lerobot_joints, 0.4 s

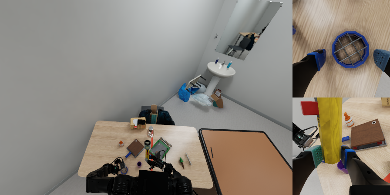R joints -4 29 -36 102 43 22 -3, 219 27 173, 41 87 -29, 72 -50 -48, 30. L joints -11 -69 65 71 -12 -28 -24, 157 237 23, 13 -50 -86, -97 -26 0, 83. Camera -75 47 1195, 70 1 -72, 4 -100 2
{"right_j1.pos": -3.5, "right_j2.pos": 29.3, "right_j3.pos": -36.2, "right_j4.pos": 102.3, "right_j5.pos": 43.0, "right_j6.pos": 21.6, "right_j7.pos": -3.3, "right_grip.pos": 31, "left_j1.pos": -10.6, "left_j2.pos": -68.7, "left_j3.pos": 64.8, "left_j4.pos": 70.9, "left_j5.pos": -12.4, "left_j6.pos": -28.0, "left_j7.pos": -24.2, "left_grip.pos": 87}

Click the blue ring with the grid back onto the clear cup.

{"right_j1.pos": -3.5, "right_j2.pos": 29.3, "right_j3.pos": -36.2, "right_j4.pos": 102.3, "right_j5.pos": 43.0, "right_j6.pos": 21.6, "right_j7.pos": -3.3, "right_grip.pos": 0, "left_j1.pos": -11.0, "left_j2.pos": -65.4, "left_j3.pos": 65.1, "left_j4.pos": 68.4, "left_j5.pos": -11.6, "left_j6.pos": -27.4, "left_j7.pos": -23.7, "left_grip.pos": 88}
